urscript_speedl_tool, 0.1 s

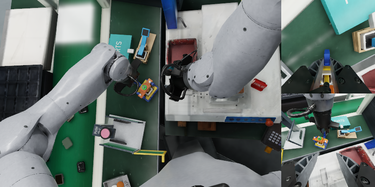R -62 713 149, -55 82 17, 32 2 95, 47. L -195 834 165, 7 100 -6, 59 1 80, 14. Camera 829, -21 97 14, 98 21 0

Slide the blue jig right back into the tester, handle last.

speedl(in_tool([-0.056, 0.114, -0.152, 0.25, 0.00, -0.53]), a=5) # right
rq_move(101) # right
speedl(in_tool([-0.187, 0.003, -0.043, 0.12, 0.07, 1.63]), a=5) # left
rq_move(255) # left
